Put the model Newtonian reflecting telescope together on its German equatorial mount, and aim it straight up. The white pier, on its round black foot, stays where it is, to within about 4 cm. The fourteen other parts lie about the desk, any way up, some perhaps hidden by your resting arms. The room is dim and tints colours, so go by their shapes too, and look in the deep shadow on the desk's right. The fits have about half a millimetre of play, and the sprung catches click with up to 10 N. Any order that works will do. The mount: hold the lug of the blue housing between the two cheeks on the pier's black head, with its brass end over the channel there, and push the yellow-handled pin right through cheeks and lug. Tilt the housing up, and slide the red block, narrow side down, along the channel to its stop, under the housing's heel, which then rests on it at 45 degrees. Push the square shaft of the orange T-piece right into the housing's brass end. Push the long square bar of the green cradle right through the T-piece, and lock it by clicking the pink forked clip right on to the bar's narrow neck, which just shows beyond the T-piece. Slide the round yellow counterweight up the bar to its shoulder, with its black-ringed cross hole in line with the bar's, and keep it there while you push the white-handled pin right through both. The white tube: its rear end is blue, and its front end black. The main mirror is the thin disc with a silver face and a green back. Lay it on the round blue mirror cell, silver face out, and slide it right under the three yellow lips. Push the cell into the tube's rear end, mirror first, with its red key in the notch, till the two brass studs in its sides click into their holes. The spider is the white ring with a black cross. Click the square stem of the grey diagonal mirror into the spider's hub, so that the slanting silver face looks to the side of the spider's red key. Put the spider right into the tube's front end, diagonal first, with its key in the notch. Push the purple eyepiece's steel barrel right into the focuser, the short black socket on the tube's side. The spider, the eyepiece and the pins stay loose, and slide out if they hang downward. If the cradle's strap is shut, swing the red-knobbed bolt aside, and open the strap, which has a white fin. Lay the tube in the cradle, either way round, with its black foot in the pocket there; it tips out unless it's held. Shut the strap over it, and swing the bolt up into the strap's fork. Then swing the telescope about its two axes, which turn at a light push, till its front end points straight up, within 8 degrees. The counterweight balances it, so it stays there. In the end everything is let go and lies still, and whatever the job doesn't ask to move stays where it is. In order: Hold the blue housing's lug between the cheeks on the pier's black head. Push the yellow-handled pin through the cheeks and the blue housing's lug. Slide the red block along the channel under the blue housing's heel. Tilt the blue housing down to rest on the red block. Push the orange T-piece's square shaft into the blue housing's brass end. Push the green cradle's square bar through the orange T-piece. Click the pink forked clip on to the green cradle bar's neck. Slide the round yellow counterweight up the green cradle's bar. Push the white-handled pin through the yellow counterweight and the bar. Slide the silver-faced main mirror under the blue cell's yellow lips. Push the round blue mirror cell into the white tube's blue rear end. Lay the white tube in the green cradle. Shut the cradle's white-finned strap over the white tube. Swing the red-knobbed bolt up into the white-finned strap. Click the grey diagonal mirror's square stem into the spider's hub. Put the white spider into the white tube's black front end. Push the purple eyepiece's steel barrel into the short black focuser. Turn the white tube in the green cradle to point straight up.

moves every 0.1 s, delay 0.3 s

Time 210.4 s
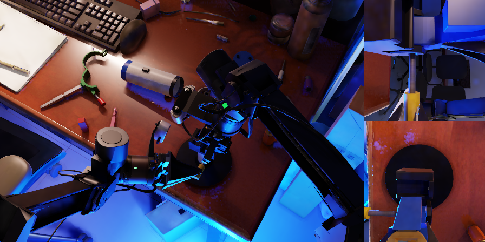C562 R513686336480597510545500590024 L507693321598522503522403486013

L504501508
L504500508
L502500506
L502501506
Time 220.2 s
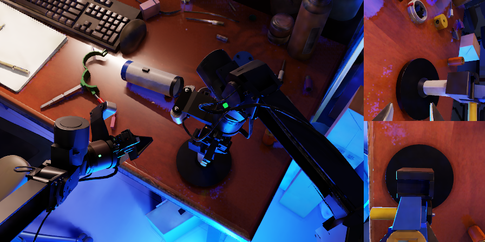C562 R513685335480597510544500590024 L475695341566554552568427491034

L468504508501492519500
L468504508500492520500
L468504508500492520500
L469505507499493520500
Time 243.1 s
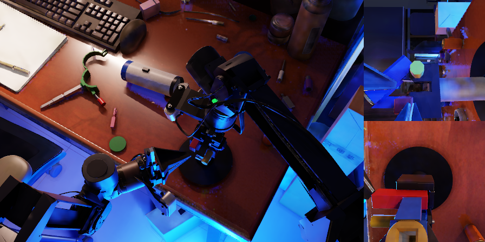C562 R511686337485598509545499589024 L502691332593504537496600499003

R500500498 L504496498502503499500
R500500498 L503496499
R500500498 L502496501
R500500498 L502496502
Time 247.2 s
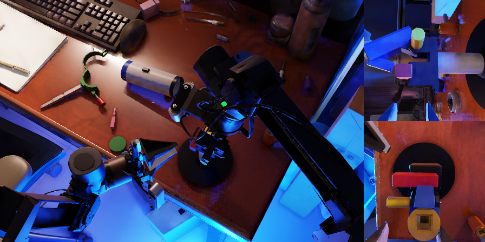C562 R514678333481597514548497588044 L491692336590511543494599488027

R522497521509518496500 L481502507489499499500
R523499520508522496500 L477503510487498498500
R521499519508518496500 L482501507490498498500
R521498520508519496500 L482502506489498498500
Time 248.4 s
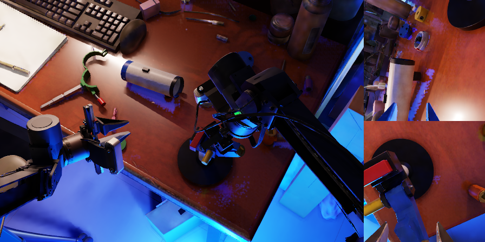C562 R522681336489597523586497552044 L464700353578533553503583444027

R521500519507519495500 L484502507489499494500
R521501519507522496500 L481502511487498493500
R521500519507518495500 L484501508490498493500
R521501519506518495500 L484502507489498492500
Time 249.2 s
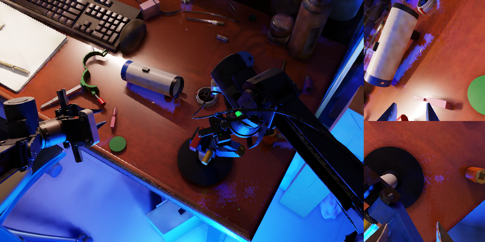C562 R525684338494597523598501518044 L447705365574543552519560423027

R524501519507518493500 L485499508491499491500
R524502518506519494500 L484500508490498490500
R523502518506521495500 L482500512489498488500
R522500517507517494500 L487499508492499491500
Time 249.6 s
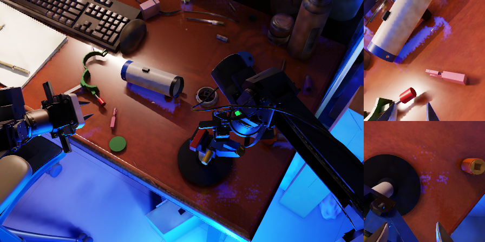C562 R528686339499597523600502500044 L438708370573546551528547417027

R523500517507518494500 L484499509491498490500
R523501518507521494500 L481499514489497488500
R522501517507518494500 L488498509492498489500
R523501517507519494500 L485499509491498489500
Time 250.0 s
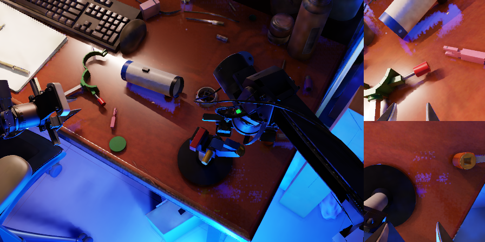C562 R529687340501597523598503483044 L431710376573547549536533413027

R524501518507521495500 L482498515489497487500
R523500517507517494500 L488498509492498489500
R523500517507518494500 L490499507493498489500
R524502517507522494500 L492497512494499488500
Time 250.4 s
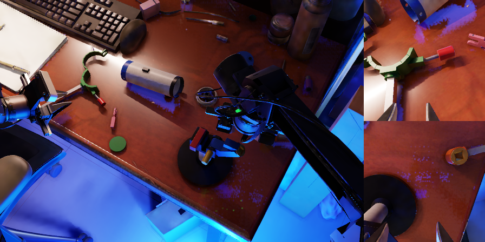C562 R531690342505597522593503463044 L423713383574548547544517412027

R526503518507525494500 L501498511496500490500
R527503519508526494500 L509499506498501493500
R526502519508525493500 L511494504501502495500
R526503518507525493500 L508491503503502496500
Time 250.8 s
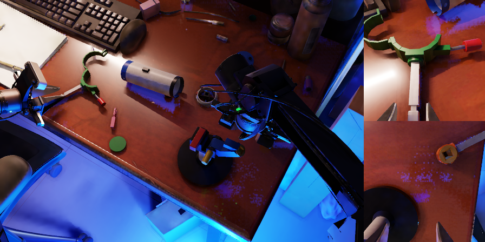C562 R534692343508598520583504445044 L418716387575548545550504413027

R527504517507525493500 L506491502503502496500
R528504517507526493500 L503491501503501496500
R528504518506526493500 L503491500503502496500
R528505518505525493500 L504491500503502496500
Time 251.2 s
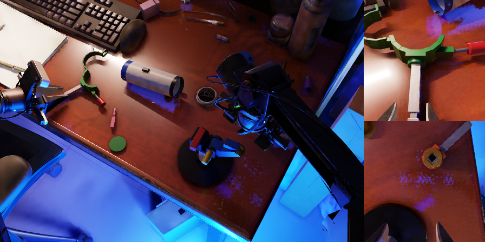C562 R537695344513598517565504424044 L420717388576547544549502413027

R528508517503524493500 L504491500503502496500
R528510516501524493500 L504491500503502496500
R526510514501520493500 L504491499503502497500
R525508512502515492500 L504491499503502497500
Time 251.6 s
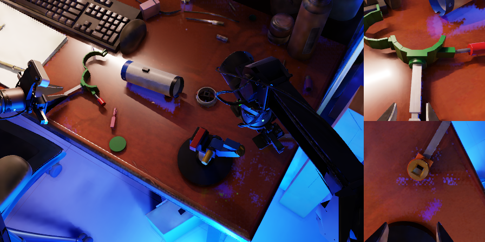C562 R540699347517598511542503409044 L420717388576547544550501413027

R523505512503511492500 L504491500503502496500
R521503512504508493500 L503491500504502497500
R521502511505505493500 L503491500504502497500
R520503511505503492500 L503491500503502497500
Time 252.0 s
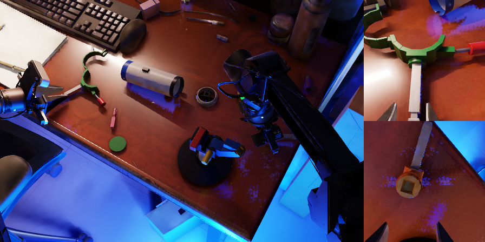C562 R543704348518598503524498403044 L420717388576547544550501413027

R520503513506502492500 L504490500503502496500
R520502513506502493500 L504490500503502496500
R521501513506502492500 L504490500503502496500
R520498513506502492500 L504490500504502497500
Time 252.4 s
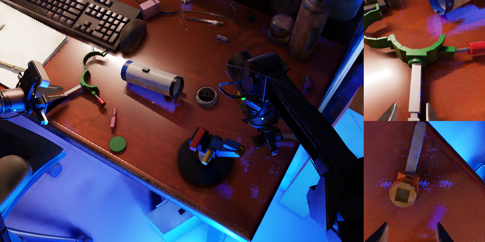C562 R543707348519598501522497402044 L420717388576547544550501413027

R519495512506501492500 L504490500504502497500
R519495512506501492500 L504490500503502496500
R519495512506501492500 L503489500503502497500
R519495511506502492500 L503489500503502497500
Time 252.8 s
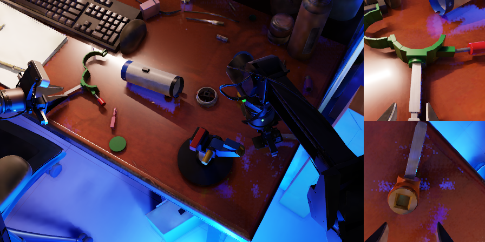C562 R544708348519598501521497402044 L420718387576547544550501413027

R519495511506502492500 L504490500503502496500
R519494512506501492500 L503490500503502496500
R519493512506501492500 L503490500504502497500
R519493512506501492500 L504490500504502497500
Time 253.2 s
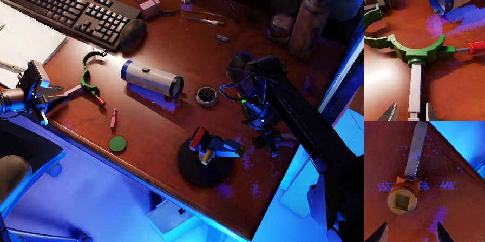C562 R544709348519598501521496402044 L420717387576547544550501413027

R519493512506501492500 L504491500503502496500
R519494512506501492500 L503490500503502496500
R519494512506502492500 L503489500504502497500
R519494512506502492500 L504490500503502496500
R519494512506501492500 L504490500503502496500
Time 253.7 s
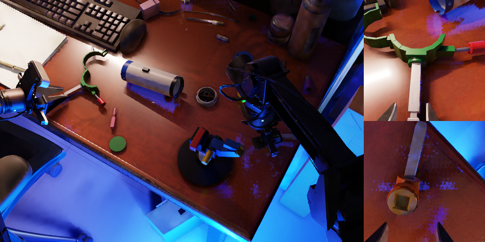C562 R544709348519598501521497402044 L420717388576547544550501413027

R500500500500500500500 L500500500500500500500
hold
R506499503502500497500
R517498510504501493500 L503494500502501498500
R519498511505501492500 L503493500502501497500
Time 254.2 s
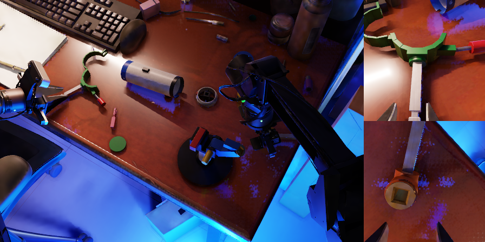C562 R539709346512599498523495403044 L419719388575550545551501414027

R518497511505501492500 L503494500502501497500
R518498511505501492500 L503493500502502498500
R518497511505501492500 L503493500502502498500
R518497511505501492500 L503493500502502498500
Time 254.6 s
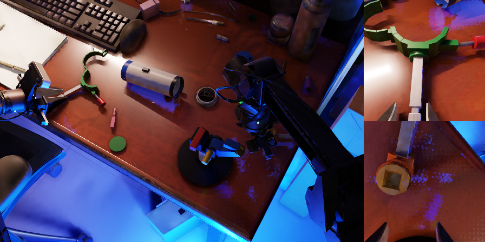C562 R539709346512599497523494403044 L419719387574550545551501414027

R518497511505501492500 L503495500502501497500
R518498512505501492500 L503495500503501498500
R518498511505501492500 L503495500503501498500
R517498509504501493500 L503493501503502498500
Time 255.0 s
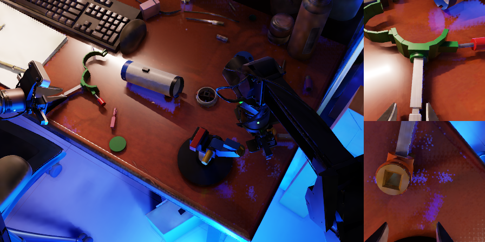C562 R539709346512599497523494403044 L419719388574550544551500414027

R515498509504501494500 L503491501503502498500
R515498509504501494500 L503492501502502498500
R515498509504501494500 L503494500502501497500
R514498508504501494500 L503494500502501497500
